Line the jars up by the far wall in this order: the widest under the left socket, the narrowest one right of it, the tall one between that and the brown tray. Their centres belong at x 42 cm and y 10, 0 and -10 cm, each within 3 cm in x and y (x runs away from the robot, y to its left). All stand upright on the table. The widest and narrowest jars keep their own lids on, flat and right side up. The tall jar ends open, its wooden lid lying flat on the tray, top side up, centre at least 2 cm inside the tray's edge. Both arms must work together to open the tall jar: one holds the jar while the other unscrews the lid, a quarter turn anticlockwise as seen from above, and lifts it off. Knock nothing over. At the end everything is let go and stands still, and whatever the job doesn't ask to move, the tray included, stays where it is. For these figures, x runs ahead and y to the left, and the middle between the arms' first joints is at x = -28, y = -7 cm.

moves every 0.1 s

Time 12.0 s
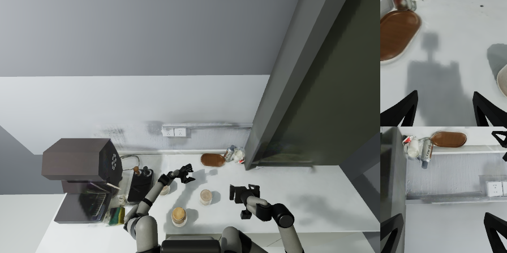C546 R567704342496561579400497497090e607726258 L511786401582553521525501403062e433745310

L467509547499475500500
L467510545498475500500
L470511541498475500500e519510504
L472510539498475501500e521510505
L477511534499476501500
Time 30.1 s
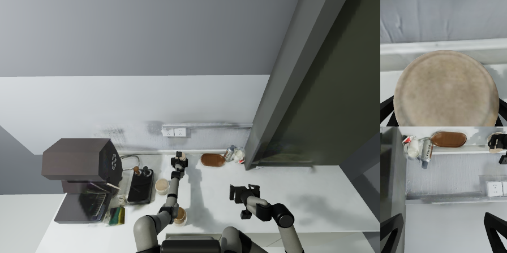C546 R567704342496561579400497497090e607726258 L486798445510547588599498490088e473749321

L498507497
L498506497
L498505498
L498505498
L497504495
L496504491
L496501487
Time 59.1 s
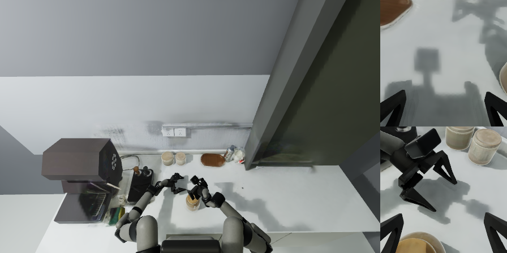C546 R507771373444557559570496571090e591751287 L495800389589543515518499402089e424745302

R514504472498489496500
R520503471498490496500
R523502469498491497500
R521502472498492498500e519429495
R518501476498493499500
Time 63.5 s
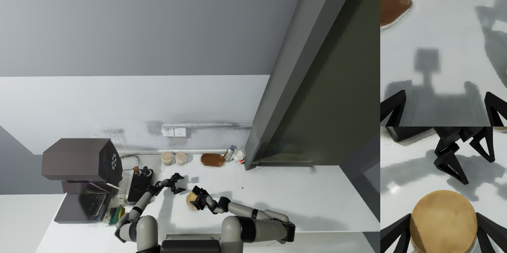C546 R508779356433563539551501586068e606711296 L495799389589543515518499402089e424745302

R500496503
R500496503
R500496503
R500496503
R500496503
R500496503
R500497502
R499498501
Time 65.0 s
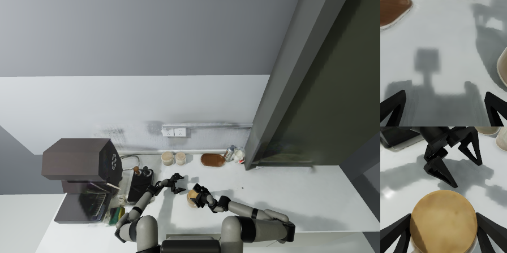C546 R510777361435561545557499582068e605711296 L495799389589543515518499402089e424745302

R507503517499508500490e496501507
R509502522499511500490e495503509
R509499526500512500490
R507498531501513500490
R505500532500514500490
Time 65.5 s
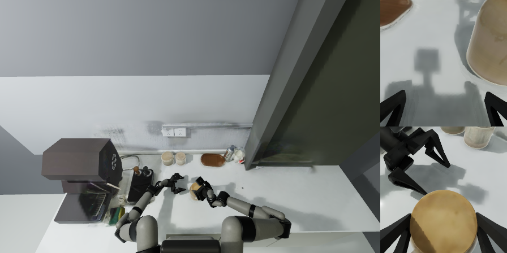C546 R515777374446561558573500568068e602717299 L495799389589543515518499402089e424745302

R501503530499515500490
R495503515499509500490
R490507510499510501490e450621463
R478519501494511503490
R473516509494513505490
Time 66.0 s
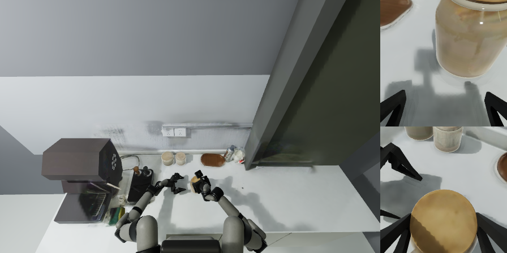C546 R516778385460562568585498552068e587752292 L495799389589543515518499402089e424745302

R475500517499510503490e434542499
R483495522502510502490
R487506511500506501490 L502500500
R489513504499503501490e474512495 L504500501
R493512499e480510492 L509499502
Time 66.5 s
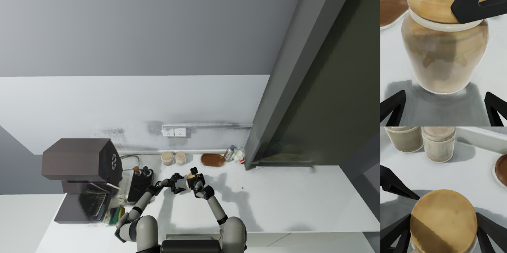C546 R508780393470561574592498539068e565765291 L496799389589542515518499402089e424745302

R492510497 L513499503
R495504497 L514501502
R497501499 L512502501
R497501499e485507494 L509504501
R497501499e481508492 L508503502
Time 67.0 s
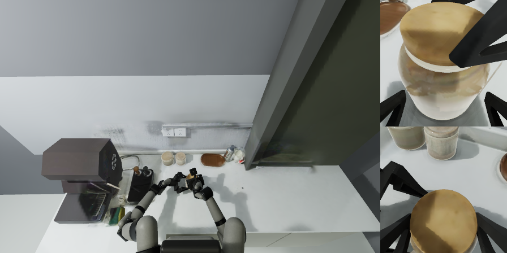C546 R508782393470561573592498539068e561767289 L501798390590541515517499401089e426746303

R496499497 L506503502
R494501496 L505503501
R497501497 L503504500
R497501498e492502498 L501504500
R497501497e490503496 L501504500
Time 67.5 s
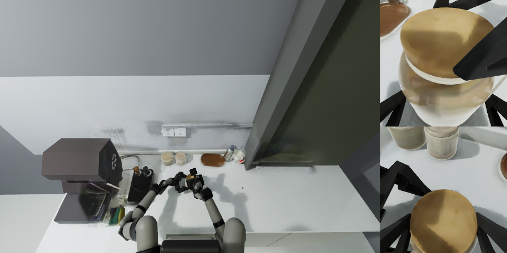C546 R507782392469561573592499539068e558769287 L503798391590541515517499402089e427746304

R496500497 L501504500
R497500497 L501504499499499501495
R496501497 L501503499499499501495
R496501497e491502497 L501504500
R496500497e492502497 L501504500500500501506
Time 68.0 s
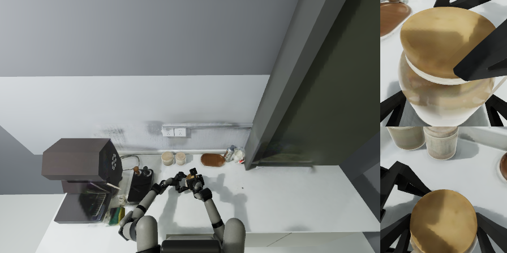C546 R508782392470561573592499539068e556769286 L503798391590542516518499402089e427746304

R496500497 L500504499
R496500497 L500503499
R496501497 L500503499
R496501497 L500503499
R496500497 L500503499
R496501497 L500503499
R496501497 L500503499
R496501497 L500503499
R496501497 L500503499
R496501497 L500503499
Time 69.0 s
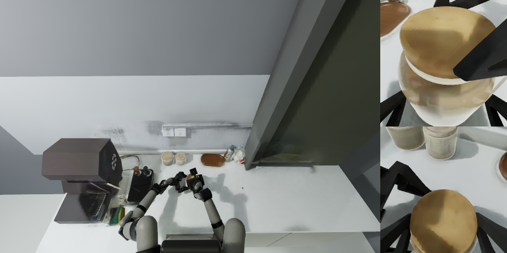C546 R508782393470561573592499539068e555770286 L503798391589542516517500402089e427746304

R497501498 L500503499
R498501498 L500502499
R498500498
R498500498
R498500498
R498501498
R498500498
R498500498
R498500499
R497500499
R496500498 L501500502500499500490
R495500497 L503500503
R494500497 L504500503
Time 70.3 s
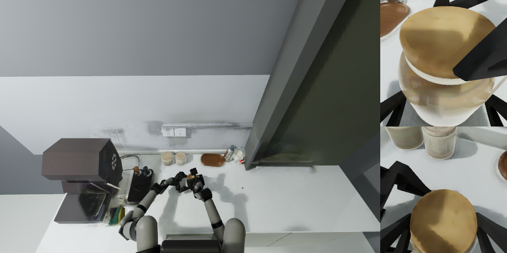C546 R508782393470561573592499538068e554770286 L504798391589542515517500401089e427746305

R493500496 L505501503
R492500496e491502497 L504501503
R491499496e492502498 L503501502
R490498497499497502490 L502501501
R490498496499495502490 L501501501
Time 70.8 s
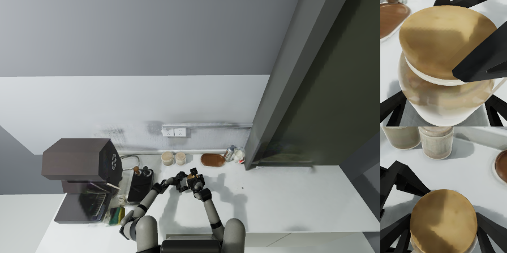C546 R509782393472561574593497537068e553770286 L505798392589542515517500401088e428746305

R489500495499492502490 L501501501
R489500495499490502490 L501501501
R488500494499486502490
R488500494499484503490
R487500494499481503490
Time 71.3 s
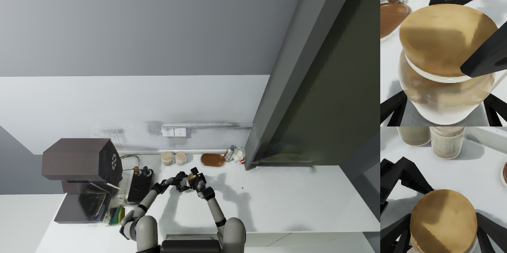C546 R509782393463562570587497549068e561768288 L505798392589543516517500402087e428746305

R488501493499480502490 L501500501499500499488
R487501493498479502490 L501500500499500499489
R487501493498479502490 L502500500499500499490
R487501492498479503490 L502499500499500499491
R487501491498479503490 L502499499499500499491
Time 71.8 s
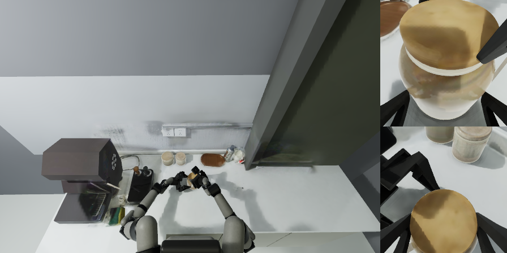C546 R510782394444562555568496573068e576759294 L504799392589543517518500402080e428746305

R487500491498479503490 L503498499500501499493
R486501490498479503490 L504497499
R487501490498479503490 L505496499
R487500490498479503490e515479514 L506495498
R488500490497479502490e512480514 L506495498
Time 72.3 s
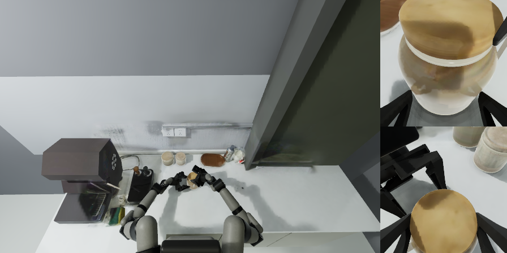C546 R509782394431563536543497590068e584750300 L503800392588544517519499402075e428746305

R489500490497480502490 L507494498
R489499491498480502490 L506494498
R490500492499480502490 L506493498
R491500492499480502490 L505493498
R492500493499480502490 L505493498
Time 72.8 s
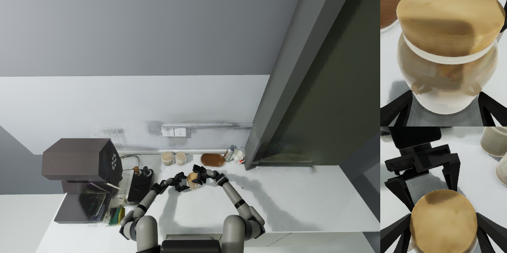C546 R509782393423563512515498599068e586743306 L502801392588545516519499402074e428746305

R492500493499481501490 L505493498500501498504
R492500494499481501490 L505492499
R493500495499481501490 L505491499501501498505
R495499496499482501490 L505492498
R495499497499482501490 L504493499501501497500
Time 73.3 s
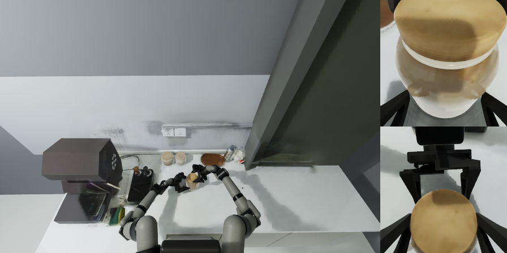C546 R508782392422562490487499599068e582740313 L502801391588545516519499402081e427746304

R496499498500482500490 L504493499501501497500
R496499498500484500490 L503494499
R497499498500486501490 L503493500
R497499499500488501490e488483517 L503492500
R497499499500490501490e490480516 L504492500
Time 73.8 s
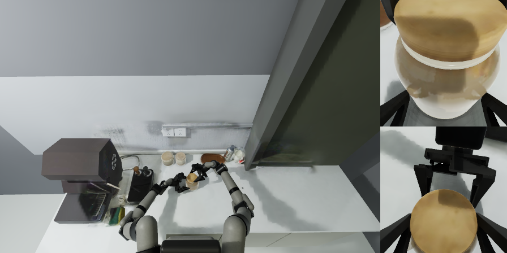C546 R508782392428562470461500592068e574735321 L502801391588545516519499402081e427746304

R497498499500493500490 L504492500
R498497500500496500490 L504492500
R498497499 L504492500
R498495499e501487505 L504492500
R498491499e504483505 L504493500
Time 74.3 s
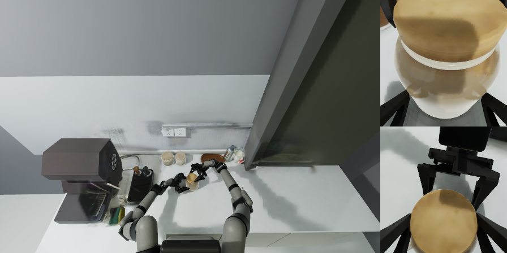C546 R508782391430563466457501590068e573730325 L502801390588544516519498402081e427746304

R499486500 L503494501
R498481502 L502496501
R496480501
R494482501 L499502501
R494484501e502484504 L498503500
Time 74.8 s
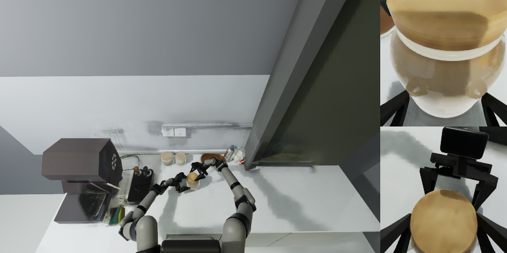C546 R508777391431563465456501590068e575726325 L503799390589542516518499402082e427746304

R495485501e501483505 L499503500
R496484502 L498504500
R497487502 L498504500
R497488501 L498504500
R498490501 L498504500
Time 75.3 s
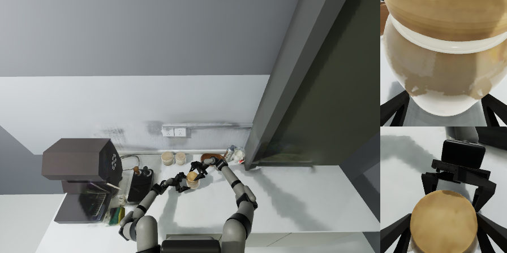C546 R508774390431563465456501590068e576721326 L504798391589542516517499402082e427746304

R498489502e500488503 L498504500
R498489502e500486504 L498504500
R499489503 L498504500
R498493502 L498504500
R498495502 L498504500
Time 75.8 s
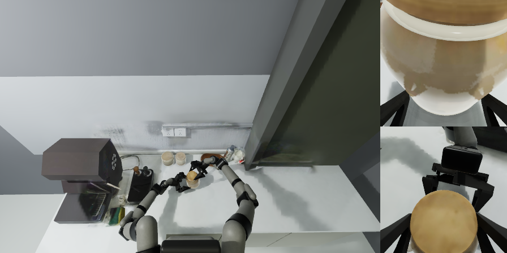C546 R507773390431563465456502590068e576718327 L504798391590542516517499402082e427746304

R498495502 L498503500
R499495502 L498503500
R499495502 L498502500
R499495502 L498502500
R498495502 L498502500
R498495502 L498502500
R499496501 L498502500
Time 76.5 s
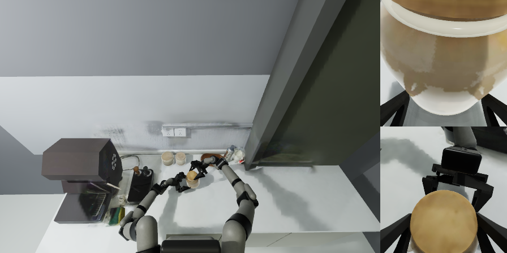C546 R507772391430562465456501590068e576718327 L503798391589542516518499402082e427746304

R499497501 L499502500
R499497501 L499502500
R499497501 L499502500
R499497501
R499498501
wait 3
L500499500500500500509
L500500500500500500509
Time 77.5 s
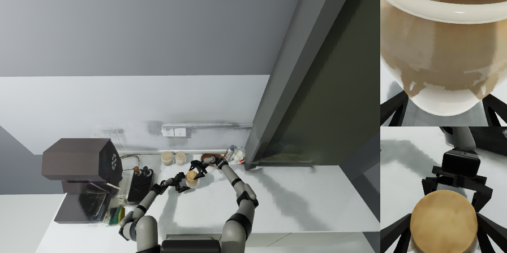C546 R507771391430562465456501590068e576718327 L503799391589542516518499402086e427746304

L500500500500500500506
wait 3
L498499499
L496499499
R502500500500502500490 L489498498
R501500500500503500490 L483497497500501499500
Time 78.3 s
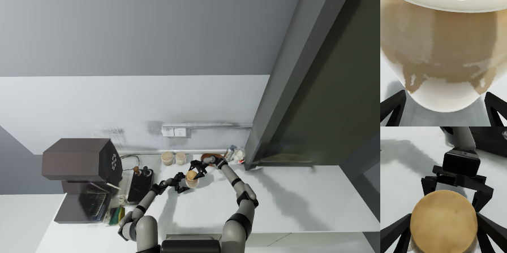C546 R506771391429562465456499590068e577718326 L501799391589542516518499402089e427746304

R499501500500507500490 L479492499500503496500
R501504500499511500490e512492493 L479487499501505493500
R502503499498515500490e518491490 L484486500500507490500
R504501502499518499490 L490484501500509488500
R503500502500522500490 L496482503501509487500
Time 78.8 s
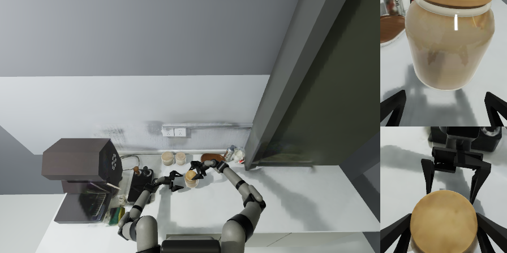C546 R505770391423561483477499597068e584715322 L493793390596529506507497400089e427746305

R503504500499524500490 L500480503502509487500
R504508498498526499490 L499481505502507489500
R505510499498527499490 L498483505501505491500
R504510498499527500490 L500488502501504494500
R504511498499527500490 L500492502501503496500
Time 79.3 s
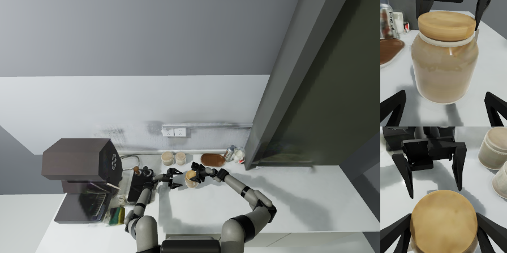C546 R506772392423561520524499597068e593713315 L492787392599514497498497400089e433747309

R503513497498527499490 L500495501
R502513497498527499490 L500496501
R500511496499526500490 L499496500
R500511496499526500490e498526493 L499496500
R500512496498525500490e494532494 L499497500
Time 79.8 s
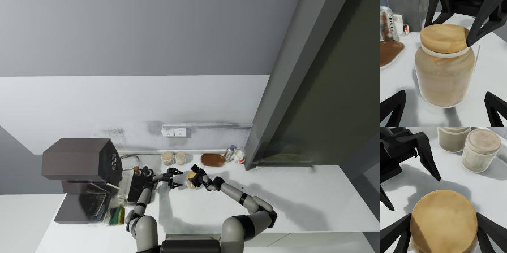C546 R508776393442561553567499575068e592723310 L492787392599513497497497400089e434747310

R497511496499525501490 L499497500e496493504
R495509495499522501490 L499497500e496492504
R495506496499520501490 L499498501
R499508496498520502490e424611447 L497498502
R499520487494519503490e425578454 L498498501
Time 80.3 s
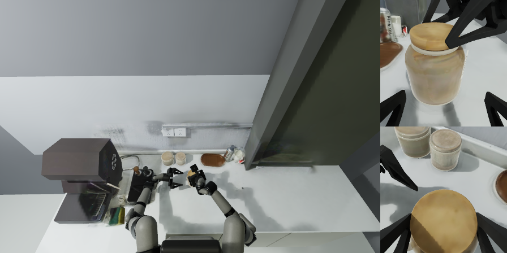C546 R509777395466560572589496546068e576756299 L492786392599512496496498400089e433745311

R493519488495511504490 L498498501
R490506495499504503490 L498498501
R496502499 L499498501
R499506500e485509491 L499498501
R498505499e486508491 L499498501
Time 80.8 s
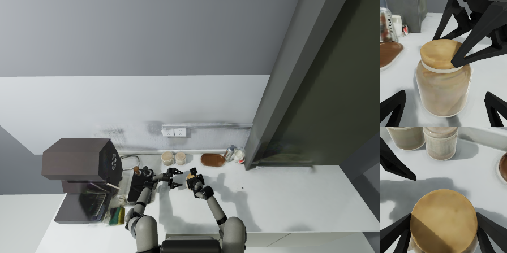C546 R508782393470561573592499539068e564765291 L492786392599512496496498400089e433745311

R495501497 L499498501e497495502
R496502496499499500523 L499498501e497495502
R496502496499499500523 L498499501
R497502496499499500518 L497500501
R497505496 L498500501
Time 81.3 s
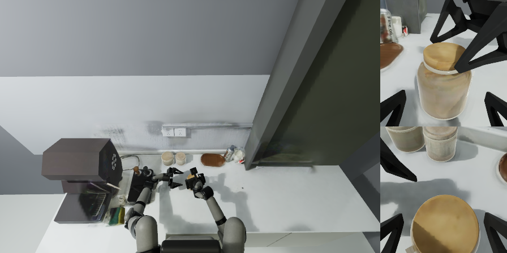C546 R508781393469560574592500539089e562766290 L492786392599512496496498400089e433744312

R497505496 L498500501
R497505496 L498499501
R497506495
R498503494
R499502493
R500498489
R502496485e489507487
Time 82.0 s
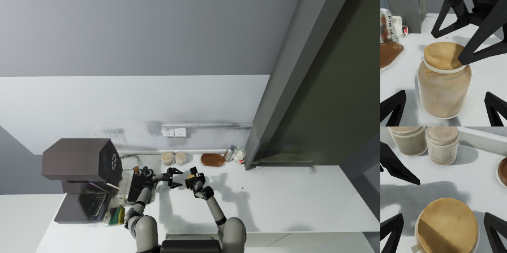C546 R508777392469559574592499540089e562767290 L492786392599512496496498400089e433744312

R503492483e486509485
R503493481
R501491482
R503491485
R502498488
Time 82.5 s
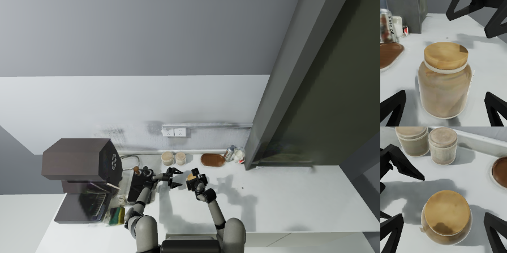C546 R510770386468559574592500540089e559769286 L492786392599512496496498400089e433744312

R502501490e491504492
R501505493e491504493 Le498495503
R497506494 Le498495503
R496506495
R497506495
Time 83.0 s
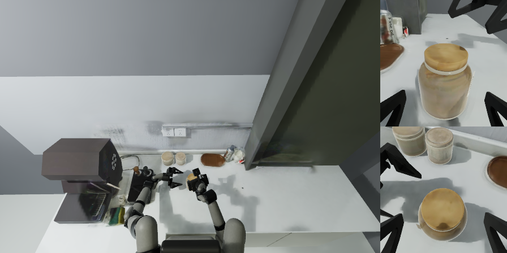C546 R512769385470559575592499539089e557770284 L492785392599512496496499400089e432743313

R497506495
R497506495
R498506495
R498506495
R497506495
R497506495
R497506495
R497506495
R497506495
R498506495 L503501499500499500500
R498506495 L506501499
R497505496 L513499498500498500500
R497504497 L519498497500496500500
R497504497 L524500495500495500500
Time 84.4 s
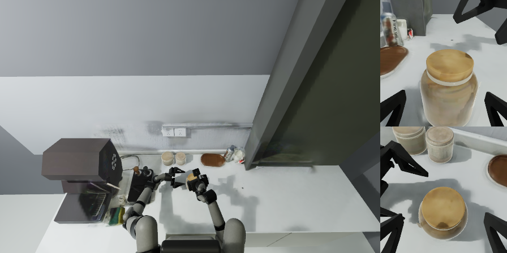C546 R512770385470560574592499539089e557770284 L496784393599512501501501400089e431743311

R498504497 L524503494499495500500
R498504497 L523504496498497500500
R498505497 L521503497
R498505497 L519502500
R498505497 L522500499
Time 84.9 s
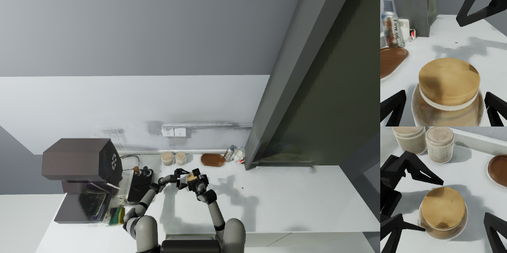C546 R512770385470560574592499539089e557770284 L505785392599512507507500400089e431744310

R498504497 L518502499
R498504497 L513505499
R498504497 L507506500
R498504497 L503506500
R498504497 L502504499500501501496
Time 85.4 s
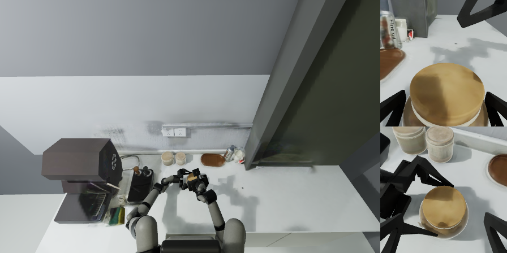C546 R512770385470560574592499539089e557770284 L511786392599512506506499400089e434745311

R498503497 L501503499
R498503497 L501503499
R499503498 L501503499500500501507
R499502498 L500503499
R499502499 L500503498500501501490
R499502499 L501502498
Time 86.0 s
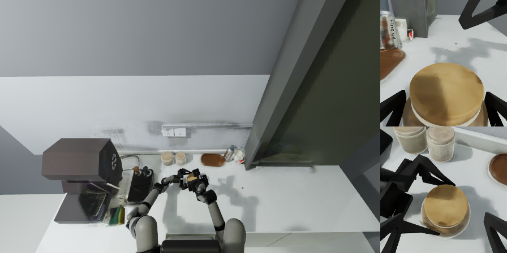C546 R511770385469560574592499539089e557770284 L511786392599512506506499400089e435746311

R499502499 L501503498
R499501499 L501503498
R499502499 L501503498
R499501499 L501504498
L501503498500501501504
L500503498
L500504498500501501490
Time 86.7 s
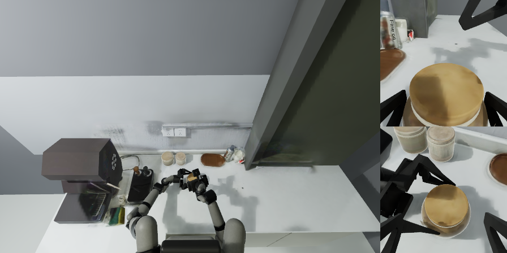C546 R511770384469560573592499539089e557770284 L511786392599512506506499400088e435746311

L501504498
L500504498499500501504
L500505498
L501504498
L500504498
L501503498
L501503498
L501503498
L501503498
L501503498
L500504498
